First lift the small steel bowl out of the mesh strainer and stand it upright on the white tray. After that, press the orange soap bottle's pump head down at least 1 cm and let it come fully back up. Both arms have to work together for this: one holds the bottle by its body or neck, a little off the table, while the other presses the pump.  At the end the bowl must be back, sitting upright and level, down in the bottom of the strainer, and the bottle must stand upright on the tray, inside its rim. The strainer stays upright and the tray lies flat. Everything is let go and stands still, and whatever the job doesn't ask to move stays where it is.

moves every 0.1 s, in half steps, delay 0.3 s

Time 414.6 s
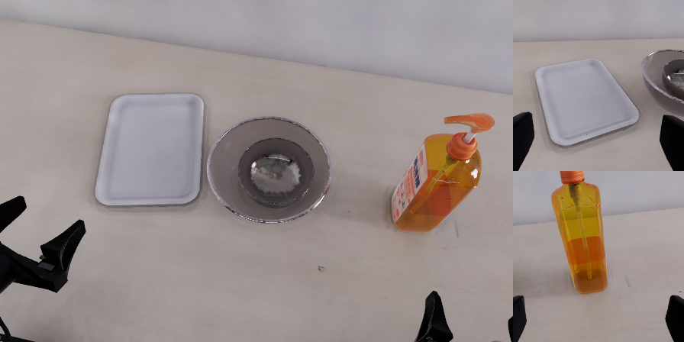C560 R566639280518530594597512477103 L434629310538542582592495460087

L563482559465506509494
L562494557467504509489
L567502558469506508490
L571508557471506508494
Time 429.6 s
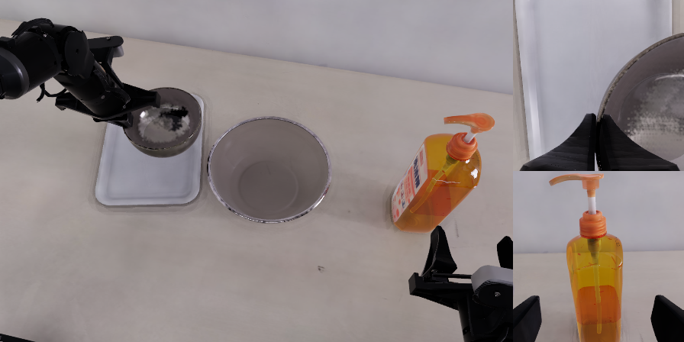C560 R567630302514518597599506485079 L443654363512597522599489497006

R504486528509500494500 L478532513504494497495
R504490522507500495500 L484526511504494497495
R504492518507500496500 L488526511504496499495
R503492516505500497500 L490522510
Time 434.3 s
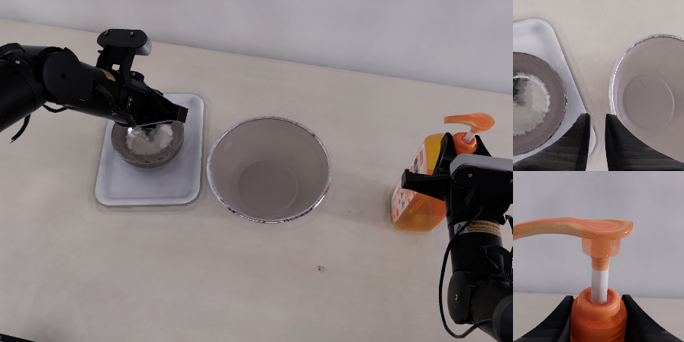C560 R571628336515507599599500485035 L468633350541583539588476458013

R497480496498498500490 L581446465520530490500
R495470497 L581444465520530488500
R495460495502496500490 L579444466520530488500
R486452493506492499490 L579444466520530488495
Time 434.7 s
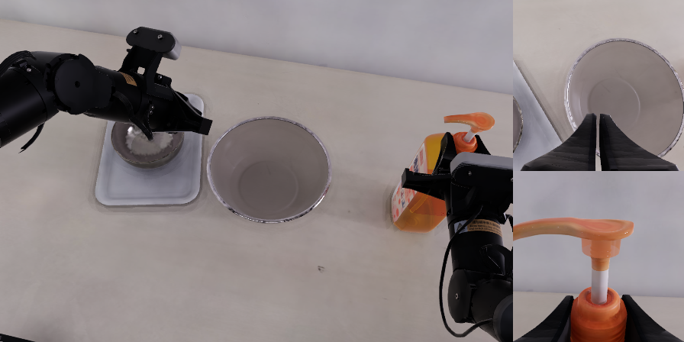C560 R571628336515509599599500485035 L479627345550578538580476445005

R478446492508488498490 L579446466520530490495
R474438491512486500490 L581448465520530490500
R469436488516482499490 L581452465518530490500
R462434485518478500490 L581458465516530491500
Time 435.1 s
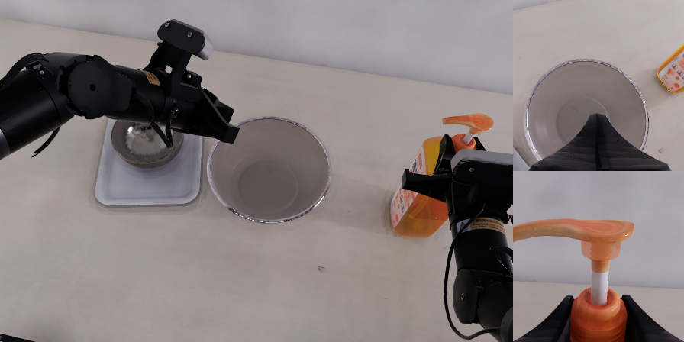C560 R569628335512516598599500488035 L493618340562569537567478429000

R458432484520476500490 L581460465516530491500
R454430483522476500490 L580460464516530491500
R454428483524476499490 L580460464518530490500
R454426483525476501490 L580460464518530490500
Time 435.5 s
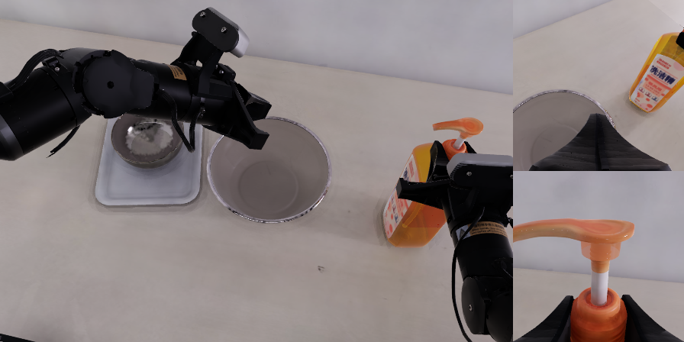C560 R565628332504519598600501496035 L504611335570563533555481419000

R456424484527476501490 L580460464518530490500
R458422486527476501490 L576460464517530493500
R461420489529478500490 L571466465515528493500
R470420494529482502490 L553478471509522496500
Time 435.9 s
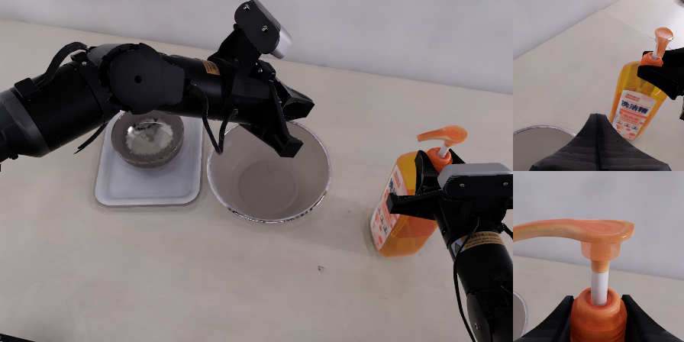C560 R558628328492521597600502508035 L518603330580555526539488409000

R475420497529486502490 L544484473507518496500
R479418498529488502490 L540488474506516499500
R481418498531490502490 L536488475506516499500
R484418499531490502490 L532492475506514499500
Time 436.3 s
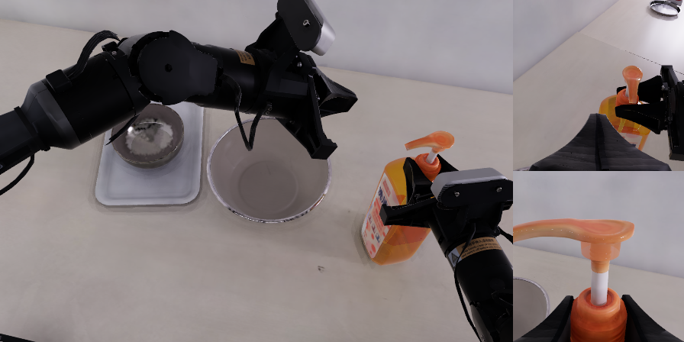C560 R555628326485522596599502515035 L528598327585549521528493404000

R484420501531492502490 L526494478504514499500
R484418501531492502490 L522498479502512500500
R484418503531492502490 L520498480502510502500
R484418503531492502490 L520498480502510502500
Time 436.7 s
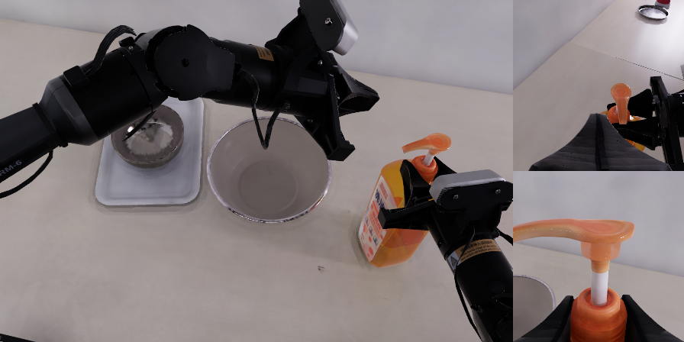C560 R554628326483522596599503517035 L532595325587547518522496403000

R484418503531492502490 L520498480502510500500
R486418503531492502490 L517500482504510501500
R486418503531492502490 L511502485502508502500
R487426505529494502490 L507504486500506502500
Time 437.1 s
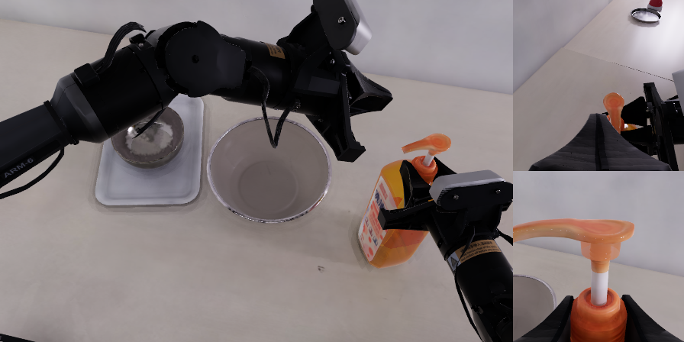C560 R554628326483522596598503517035 L535594324588545515519497402000

R491440504523494502490 L505506487
R495460503515496501490 L505506487
R498478502508498500490 L505506487
R500494502 L504504489
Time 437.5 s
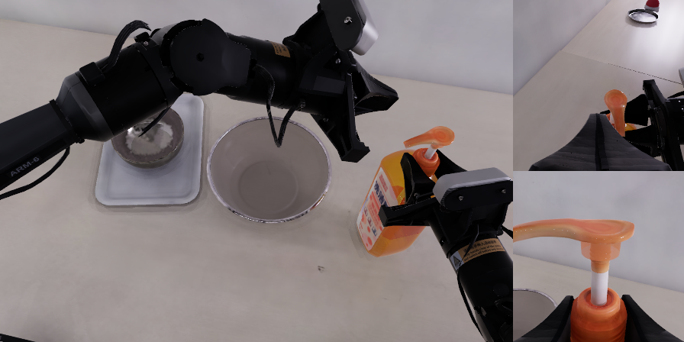C560 R552620326480513597598501520035 L536593324588545515518498402000

L503504493
L501502496
hold
hold
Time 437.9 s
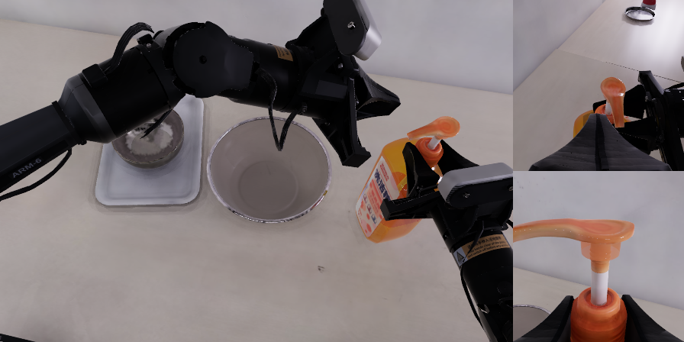C560 R552617326479509597598501521035 L536594322588546513516498401000

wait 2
L508500500
L518500500
L539498500
L555498501
L566500501
L569504500
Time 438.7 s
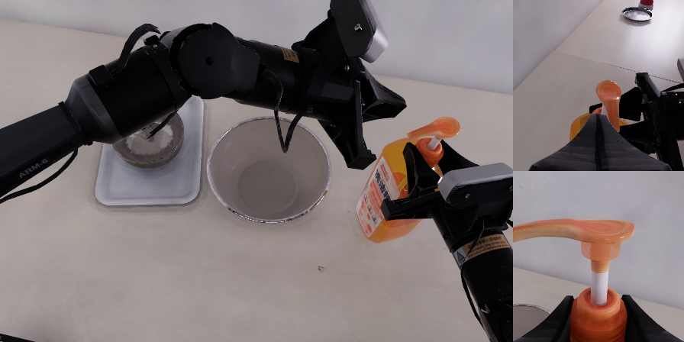C560 R552618326479509597598501521035 L539594322588545512515498401000

L557516501
L543526502
L523536504
L511536504
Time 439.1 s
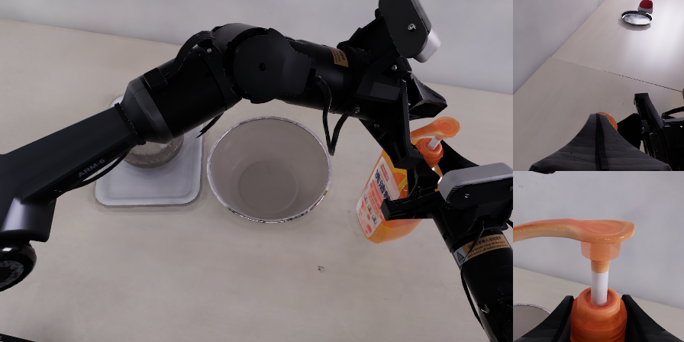C560 R552618326479509597598501521035 L550594321588545512514498401000

L504526507
L501524506
L499520504
R498496498 L496522503
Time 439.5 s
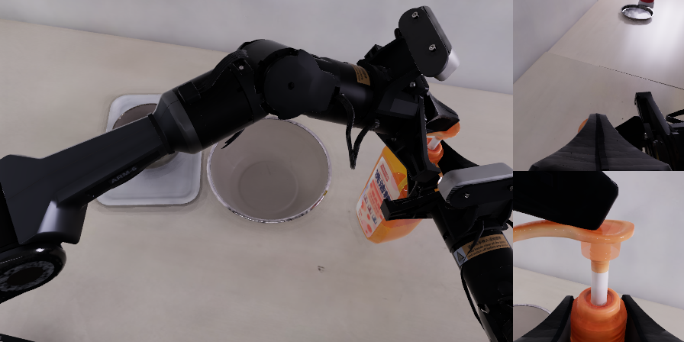C560 R552618326479509597598501521035 L554601321588547512515498401000

R498494498 L496526501
R498494498 L496526501
R498494498 L496530501
R498492498 L496534501
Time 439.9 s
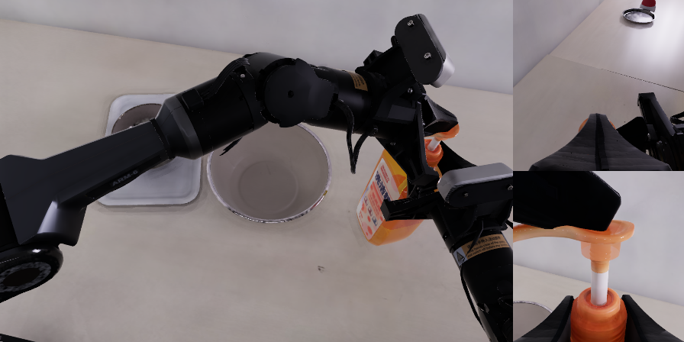C560 R552619326479511597598501521035 L554602322589544513516498401000

R498492498 L496532501
R498492498 L496528501
R498492498 L496524499
R498494498 L496522499
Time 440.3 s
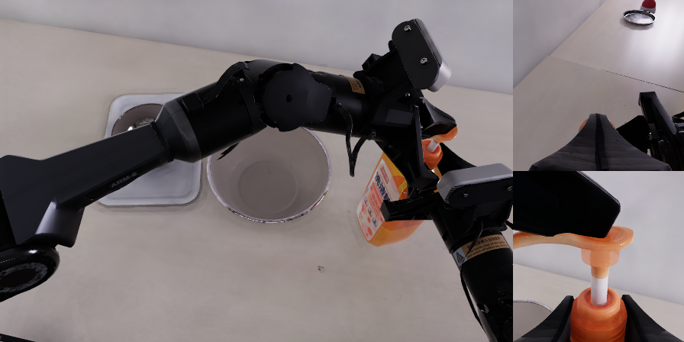C560 R552619326479511597598501521035 L554603322589544513516498401000

R498494500 L496522501
R498496500 L496520501
L498516500
L498510500
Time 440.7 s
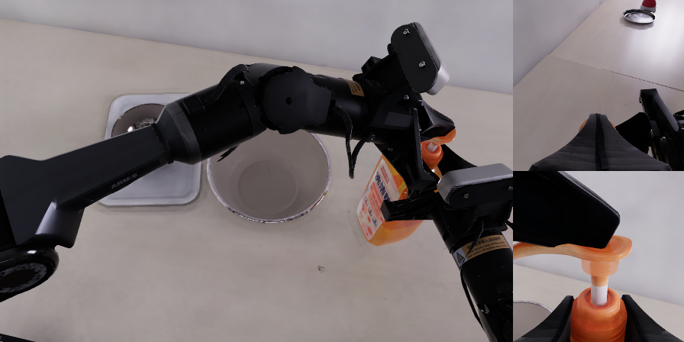C560 R552619326479511597598501521035 L554604321589544513516498401000

L498506500
L498506500
L498504500
L498504500
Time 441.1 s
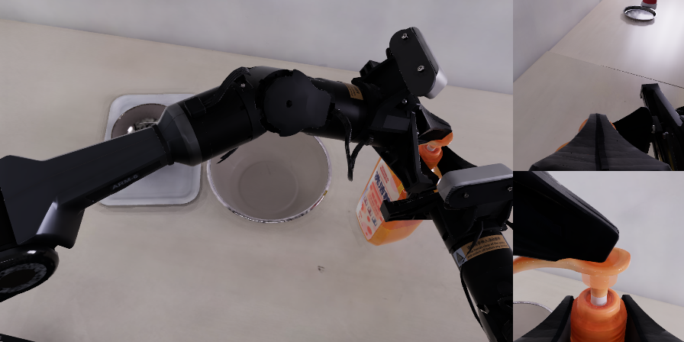C560 R552618326479510597598501521035 L554605321588545513516498401000

hold
L498504500
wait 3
L500494500
L500488500
L500464500
L502442500
L496426501
R504506501 L490418502499498494500
R504508501 L462432502497494495500
R504510501 L438442504497490495500
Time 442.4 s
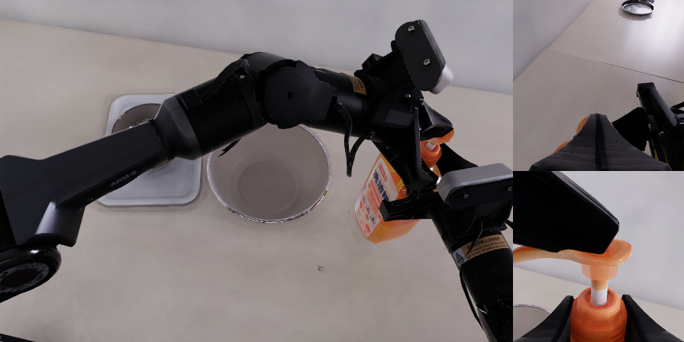C560 R551617326478508597598501522035 L553601321587548512514499401000

R504514499494502501490 L421456514495484493514
R504514499 L414466519495480493506
R504514499 L419470524494478491500
R504512499 L424474529492472489500
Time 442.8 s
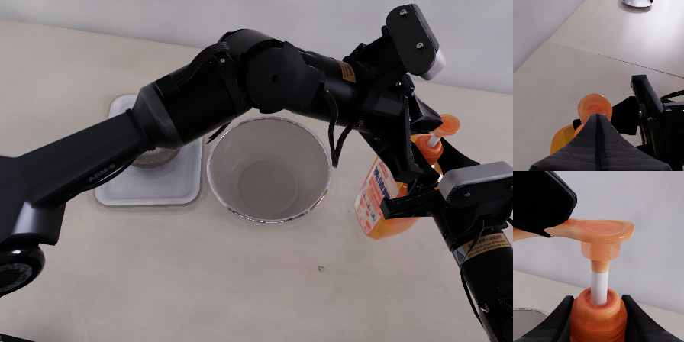C560 R551616326478507597598501522035 L547599320584553511515497401002

R502510500 L427478535490468490500
R502508500 L428480539490466490505
R500506498 L453470532496476489505
R500504498 L454472534496476491505
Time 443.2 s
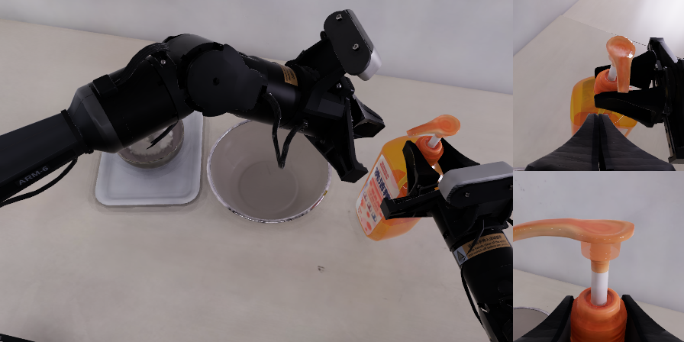C560 R552617326479508597598501521035 L531604322579559517527491404003

R498504498 L448476535494472491500
L434484540493468493500
L429488543493466493500
L429488545493466493500
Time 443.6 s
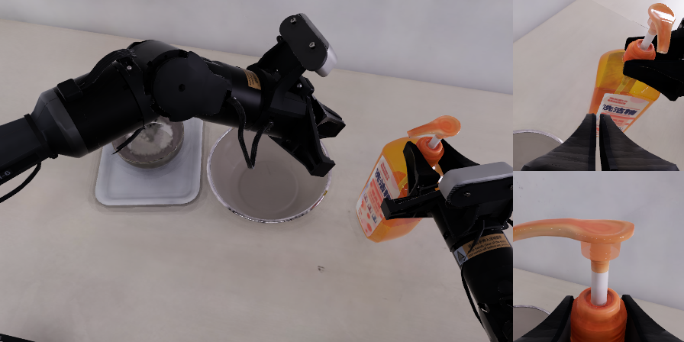C560 R552617326479509597598501521035 L522607326575562522537487408005

L431488544493466493500
L431490544493466495506
L431492542493468495506
L431496540493468497500
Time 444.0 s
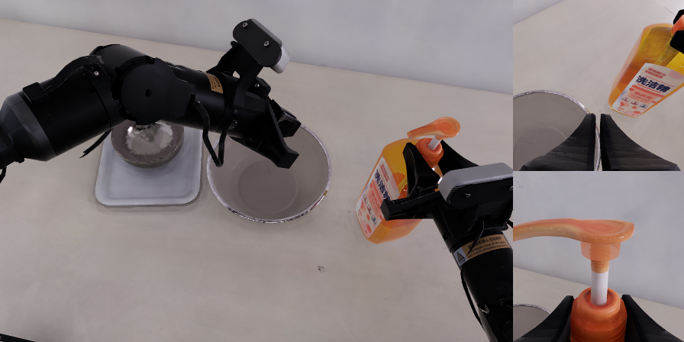C560 R552618326479509597598501521035 L508614331566569529554482418006

L430496538493468497500
L431498540493468497500
L431498540493468497500
L431498540493468497505
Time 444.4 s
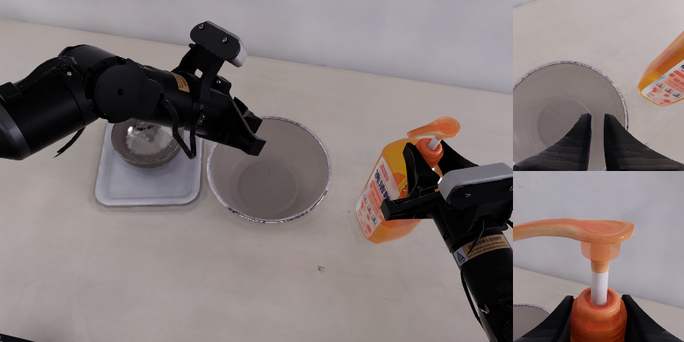C560 R552618326479509597598501521035 L495620336557575533568480429011

L431500540493468497505
L431500540494468499500
L431500542494468499500
L433502542494470499500
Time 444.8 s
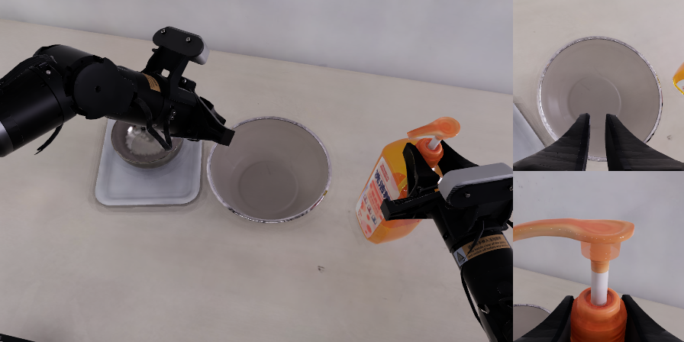C560 R552618326479509597598501521035 L484625341549580535578478441014

L433504542494470501500
L433508544494470501506
L431514544492468502506
L432518546493468504500
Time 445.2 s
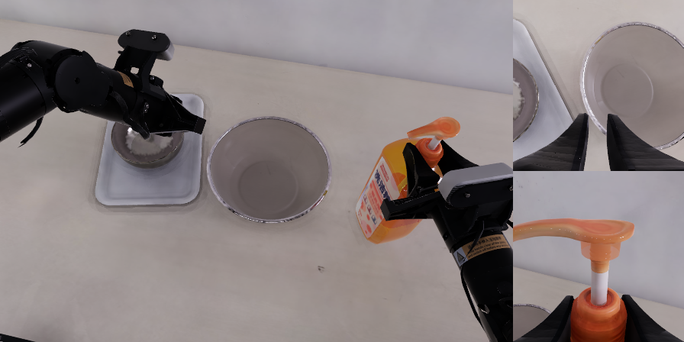C560 R552618326479509597598501521035 L470631346538586535588478458016

L431520544493468504500
L432520546493470504500
L430518547493470504500
L432520548495470503506
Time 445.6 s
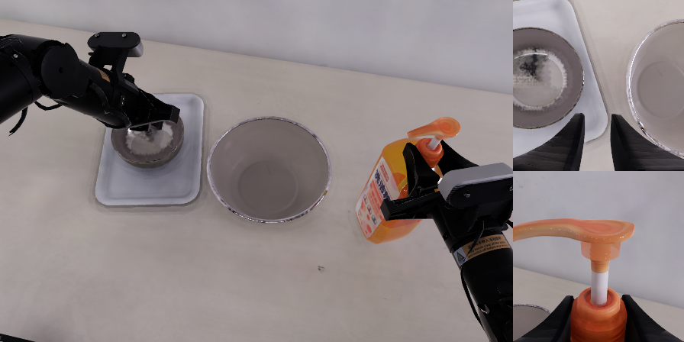C560 R552618326479509597598501521035 L459636350529590533594480472021

L434518550496470503506
L437516551499472504500
L458504545502480502500
L470506543504484499500
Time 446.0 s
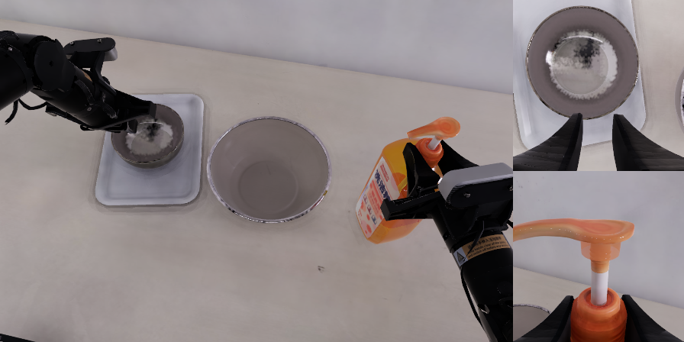C560 R552618326479509597598501521035 L445645354518595527598484490026

L476506542508486498500
L477508539508486498500
L480504541510488498500
L483502538510490498500
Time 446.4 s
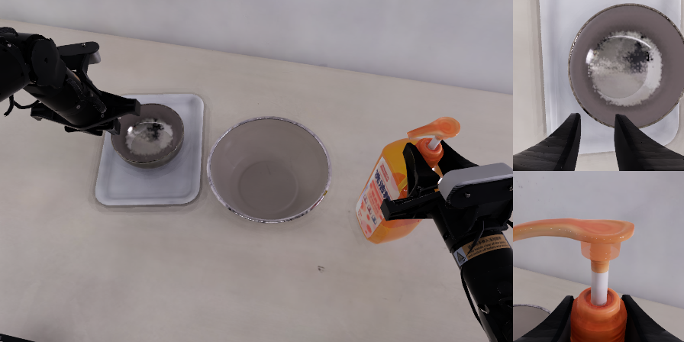C560 R552618326479509597598501521035 L438650356512597523599488498026

L489498537511492496500
L493496534511492496500
L495496534513494495500
L496498533512496498500
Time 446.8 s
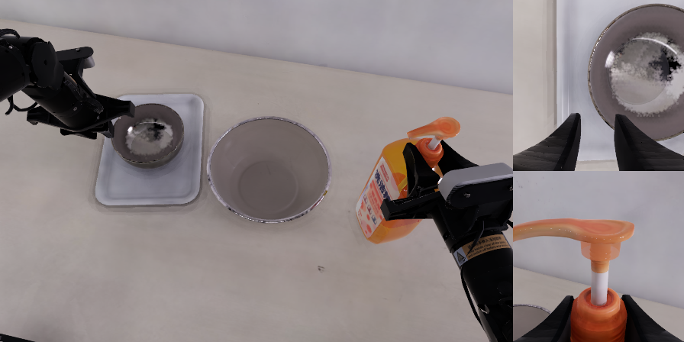C560 R552618326479509597598501521035 L434654358510597521599489503026

L496498531512496498500
L498496531512496498500
L500490531513496495500
L502486530513496495500
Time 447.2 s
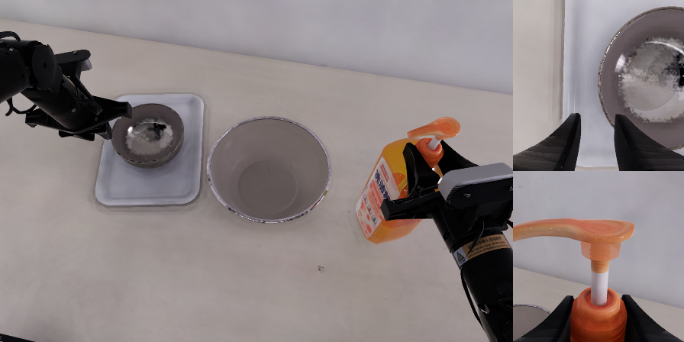C560 R552618326479509597598501521035 L432657358509597520599489505026

L504484530513498495500
L506482529513498495500
L506482529514498497500
L506482529513496495500
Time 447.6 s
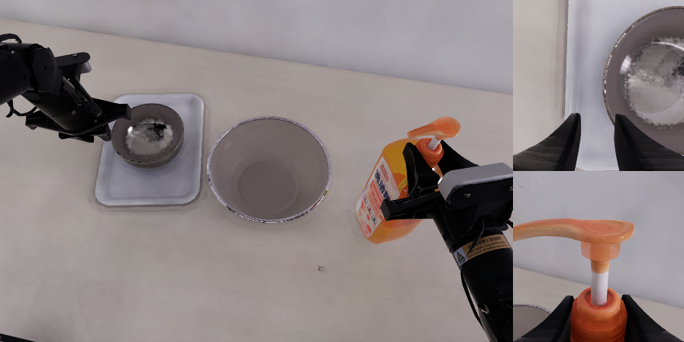C560 R552618326479509597598501521035 L431658359509597521599489506026

L505484524511496496500
L504486518507498496500
L502488512
L502492508
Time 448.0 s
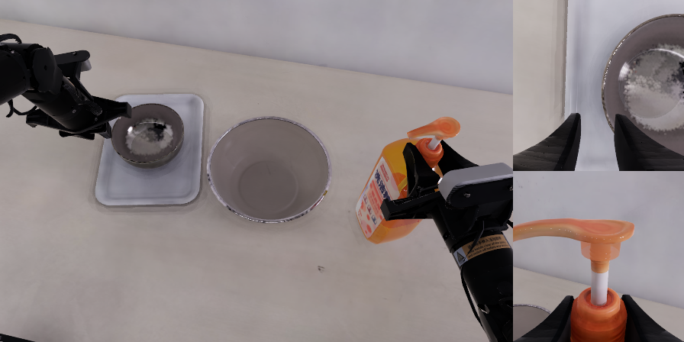C560 R552618326479509597598501521035 L431657360510597523599489505026

L501496504
hold
hold
hold
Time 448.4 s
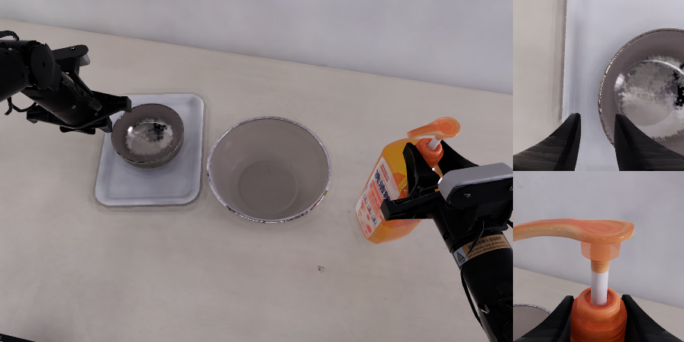C560 R552618326479509597598501521035 L432656362511596526599488506026

hold
L500510502
L499520506
L500542512
L501562516498498500500
L503568516
L502566512
L503550504
